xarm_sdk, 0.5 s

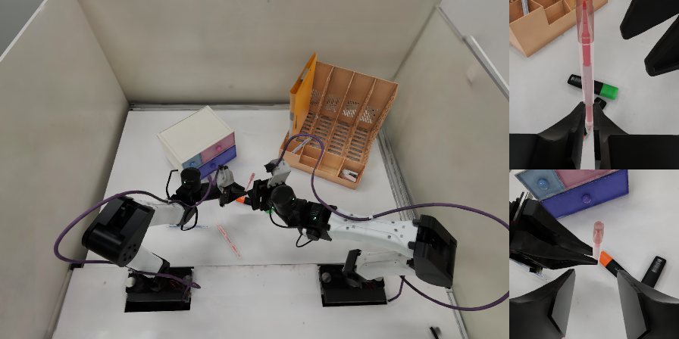R 232 -5 195, 80 49 -35, 42 -87 -25, 45. L 263 38 128, 25 -96 -16, -97 -25 1, 10. Camera -171 22 969, 52 -2 -85, -2 -100 1
right.set_servo_cartesian([231.6, -5.2, 194.9, -144.2, -64.4, -7.4])
right.set_gripper_position(410)
left.set_servo_cartesian([263.1, 38.2, 128.2, 176.6, -81.0, -71.9])
left.set_gripper_position(91)

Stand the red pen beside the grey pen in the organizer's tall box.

right.set_servo_cartesian([244.3, 3.0, 197.8, -143.2, -65.0, -7.7])
right.set_gripper_position(412)
left.set_servo_cartesian([264.1, 38.1, 130.2, 175.8, -81.1, -70.9])
left.set_gripper_position(0)
